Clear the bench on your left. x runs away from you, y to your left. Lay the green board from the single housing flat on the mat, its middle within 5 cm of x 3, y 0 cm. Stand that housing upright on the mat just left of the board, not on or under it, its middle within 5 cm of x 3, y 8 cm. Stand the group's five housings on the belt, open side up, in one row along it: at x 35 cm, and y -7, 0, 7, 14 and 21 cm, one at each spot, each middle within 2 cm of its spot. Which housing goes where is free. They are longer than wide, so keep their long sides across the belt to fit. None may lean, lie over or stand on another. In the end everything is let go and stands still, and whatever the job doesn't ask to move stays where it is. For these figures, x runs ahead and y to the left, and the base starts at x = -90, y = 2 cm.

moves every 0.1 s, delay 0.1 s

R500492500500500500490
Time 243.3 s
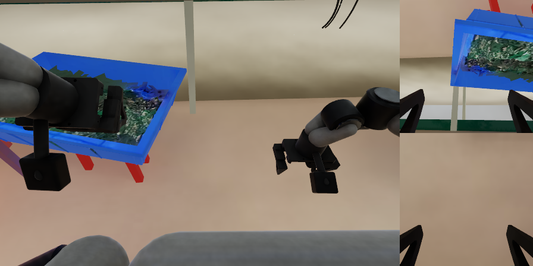C546 R563616323504600501400504503089e621556262 L456560315504581558400501506089e411557232

R501485499500500500489
R501471500500500499493
R502461501e504449505
R502457501e502443503
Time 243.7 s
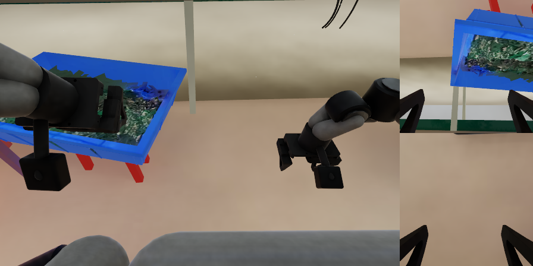C546 R562607323503600499400503502078e621548262 L456560315504581558400501506089e411557232

R504457502
R503467502
R503480500
R503492499
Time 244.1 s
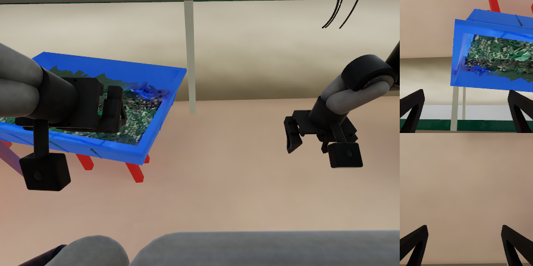C546 R563593324503600501400503502078e622534263 L456560315504581558400501506089e411557232

R502498499e499489499
R503500499e499490499
R504498502
R504499503
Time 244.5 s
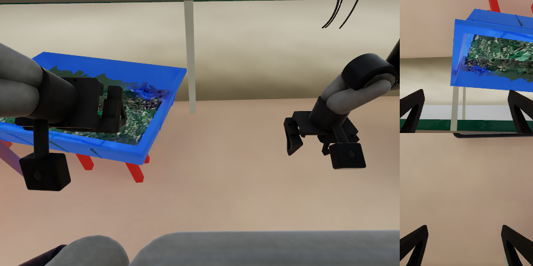C546 R562593322503600499400503501078e621532263 L456560315504581558400501506089e411557232

R503500501
R503501500
R502501500
hold
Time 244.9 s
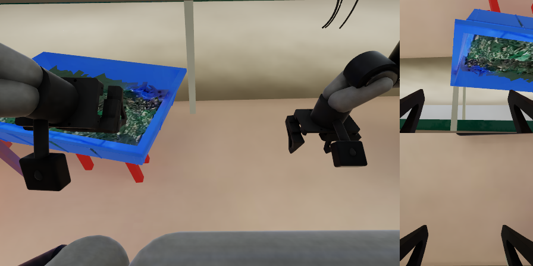C546 R563592323503600500400503502078e621531263 L456560315504581558400501506089e411557231

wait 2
R500493500e500492499 L500493500e500493500
R500486500e500485499 L500486500e500486500
R500480501e501481500 L501485500e500482501
R499479501e502481500 L502489500e500481500
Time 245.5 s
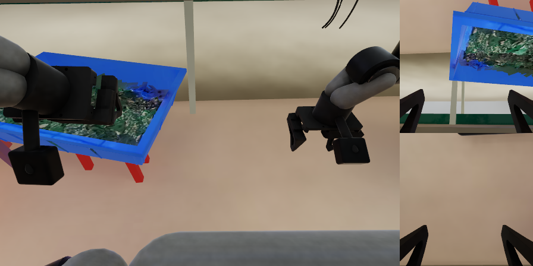C546 R564589324505600501400505503078e621528262 L455555315504580559400501505089e411554231

R498479498e502479501 L501481500e500477499
R498477498e502477501 L501477500e500476500
R498478499e502478501 L499478500e500477498
R498477499e502477501 L500479500e500475498
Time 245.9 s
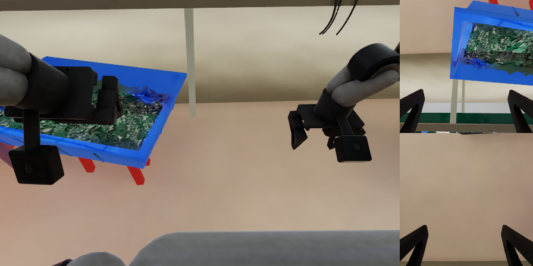C546 R563587321504600500400504504078e620526260 L456553313504581559400501506089e411553230

R498476499e502477501 L500478500e500476499
R498477499e502478500 L499476501e500477500
R498479499e502479501 L499478500e500478499
R498478499e502478501 L501480500e500476499
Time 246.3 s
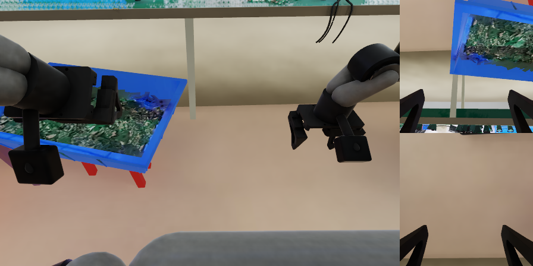C546 R562586323504600500400504504078e618525261 L454554315504581558400501506089e409552232

R497477499e502478501 L501477500e500476499
R498478499e502479501 L499477501e500477498
R499477499e502478501 L501479500e500475498
R498477498e502477501 L501478500e500476499
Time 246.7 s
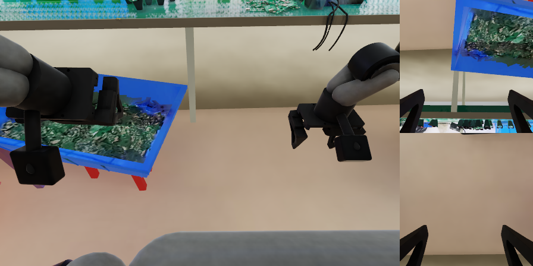C546 R564583326504600501400504504078e620522263 L456551317505581558400501507089e410549234

R496478497e501478501 L500478500e500478499
R498479499e502479501 L499479500e500478498
R498477500e502478501 L500479500e500476498
R497477498e502478501 L500478500e500476499
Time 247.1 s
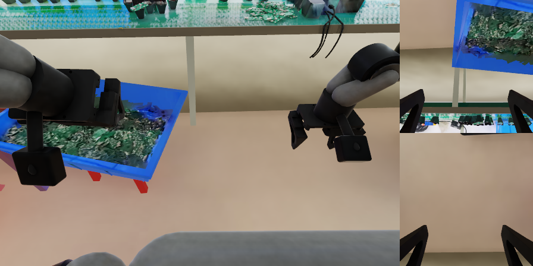C547 R565589321504600500400504503078e623528260 L458557311504581558400501505089e413555228

R498477498e502478500 L499476500e500478499
R498479499e502479501 L499479500e500478499
R498477499e502477501 L501479500e500476499
R497477498e502477501 L501477500e500476499
